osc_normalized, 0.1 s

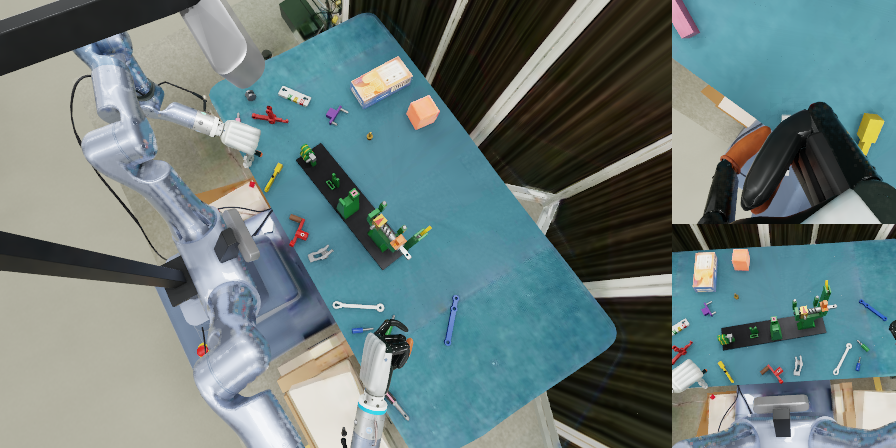R 301 -356 301, 73 12 -67, 13 94 31, 16, tips -34 96 110, -58 111 138, -43 77 79, -57 76 66, -73 78 56. L 198 342 45, -10 -3 -99, 65 -76 -5, 23, tips 13 95 118, 35 121 141, 30 83 80, 44 81 69, 59 84 56. Camera 197 -224 1051, 12 20 -97, 87 -50 0

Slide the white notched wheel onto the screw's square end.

[0.000, 0.000, 0.000, 0.000, 0.000, 0.000, 0.57, 0.000, 0.000, 0.000, 0.000, 0.000, 0.000, 0.000, 0.000, 0.000, 0.000, 0.000, 0.000, 0.000, 0.000, 0.000, 0.002, 0.000, -0.008, 0.000, 0.000, 0.000, 0.57, 0.000, 0.000, 0.000, 0.000, 0.000, 0.000, 0.000, 0.000, 0.000, 0.000, 0.000, 0.000, 0.000, 0.000, 0.000]
